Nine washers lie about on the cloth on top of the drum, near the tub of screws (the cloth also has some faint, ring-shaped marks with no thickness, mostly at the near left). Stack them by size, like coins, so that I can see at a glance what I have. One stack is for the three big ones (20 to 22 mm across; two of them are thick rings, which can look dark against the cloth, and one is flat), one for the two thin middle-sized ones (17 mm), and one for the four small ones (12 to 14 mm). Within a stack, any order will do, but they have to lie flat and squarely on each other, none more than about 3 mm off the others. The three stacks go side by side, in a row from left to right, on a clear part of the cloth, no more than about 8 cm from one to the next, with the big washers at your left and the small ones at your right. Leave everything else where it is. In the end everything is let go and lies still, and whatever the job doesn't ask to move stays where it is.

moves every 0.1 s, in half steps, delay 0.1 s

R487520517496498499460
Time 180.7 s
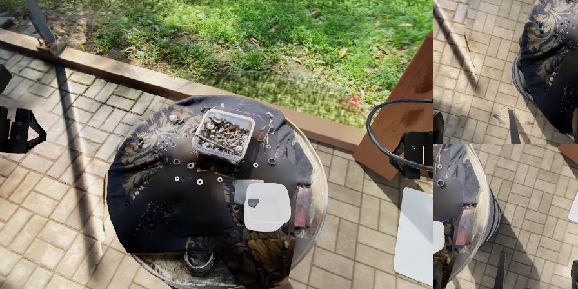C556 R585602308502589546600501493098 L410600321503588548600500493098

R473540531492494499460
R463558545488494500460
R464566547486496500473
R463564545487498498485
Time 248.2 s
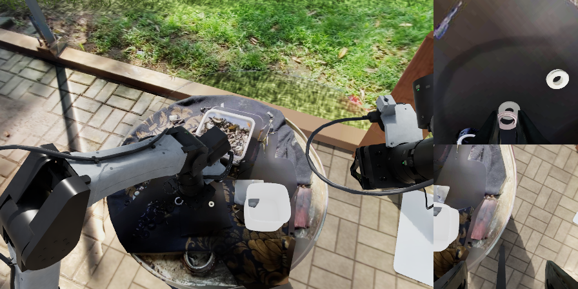C556 R568613310499592540600498508059 L484673319499600499570500429016

L502502500
hold
hold
L502500500500502500516
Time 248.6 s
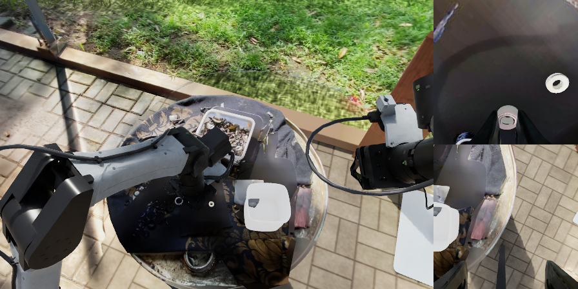C556 R568613310499592540600498508059 L484673319499600499570500429016

L502500500500502500516
L502500500498500500509
hold
hold
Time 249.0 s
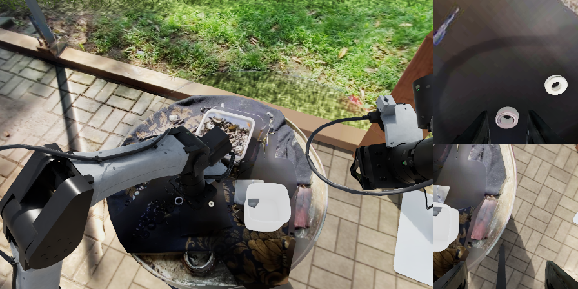C556 R568613310499592540600498508059 L485673320499600500570500429030

L497502494
L495474493
L492446491
L509430519500506500500
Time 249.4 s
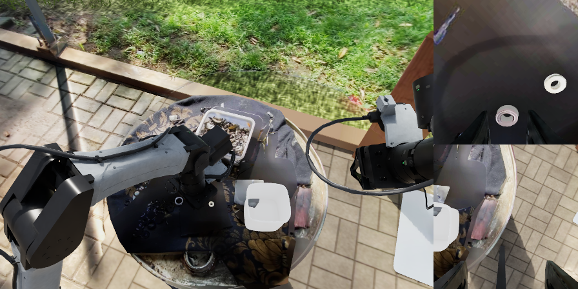C556 R568613310499592540600498508059 L483671319497600497570500429030

L529422550503510495500
L543456572505514495500
L537508571502518500500
L524540565497518505500
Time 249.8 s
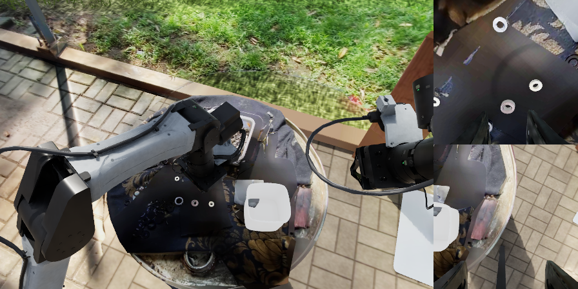C556 R568613310499592540600498508059 L492661328500600501567501425030

L506532544497514505500
L512524532498512502500
L517516525500512500500
L523522524500514500500
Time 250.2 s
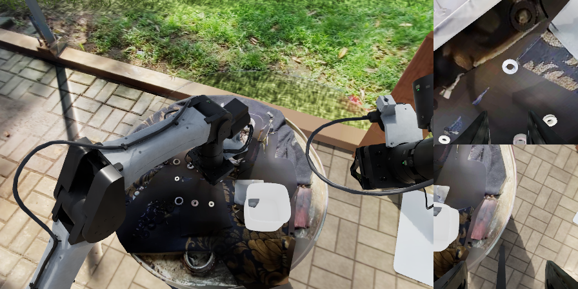C556 R568613310499592540600498508059 L496666335499600500563500422030

L513524514498512502500
L509524505496510503500
L506518499498508502500
L506516497498508502500
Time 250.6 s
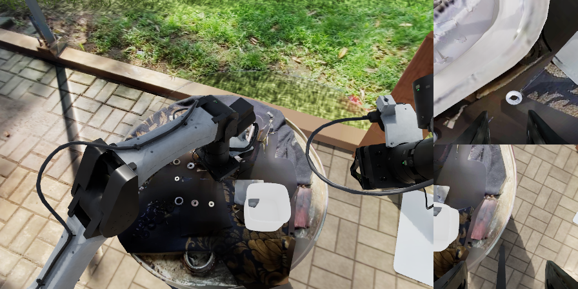C556 R568613310499592540600498508059 L499670337499600500560500420030

L505516493498508502500
L508518497498508502500
L508520499498506502500
L508520501
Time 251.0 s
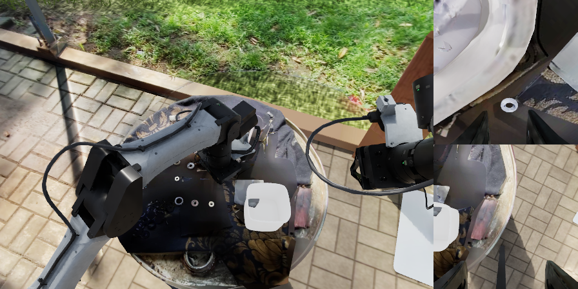C556 R568613310499592540600498508059 L500672336498600499559500419030

L504514499
L502508500
hold
hold
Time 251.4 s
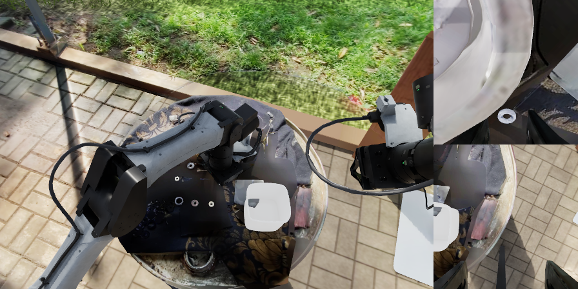C556 R568613310499592540600498508059 L500673336498600499558500419030

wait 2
L500506500500504500478
L500508498500502502478
L497508496498502502490
L495506497
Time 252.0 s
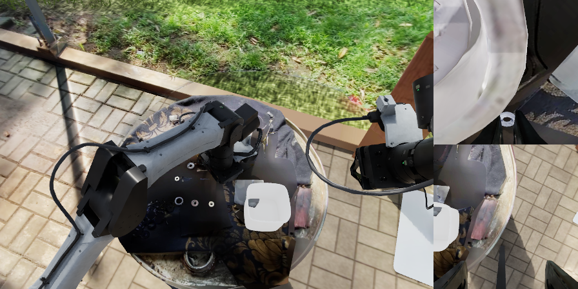C556 R568613310499592540600498508059 L501674337498600499557500418012

L495508497
L495506497
L493480495498500502504
L491452494
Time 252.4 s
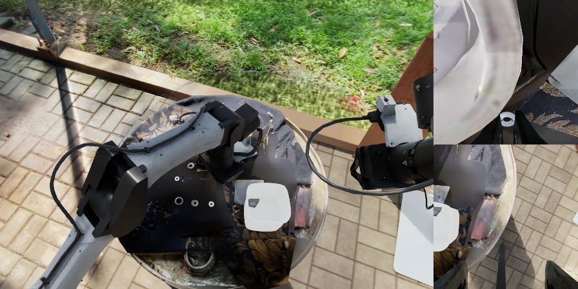C556 R568613310499592540600498508059 L501673337498600499557500418012

L477422476500498500500
L469404463504494497500
L451414440502490498500
L447422432505488495500
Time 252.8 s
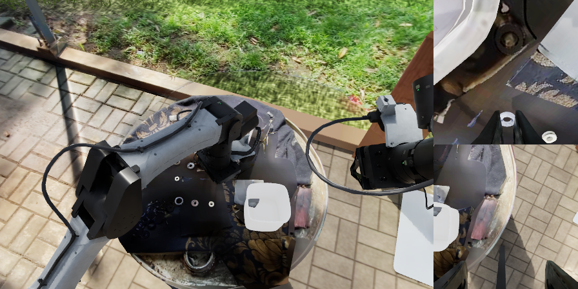C556 R568613310499592540600498508059 L496666331496600496557500418012

L445444431505484495500
L442464427502482498500
L440474423500482500500
L445474429502482500500
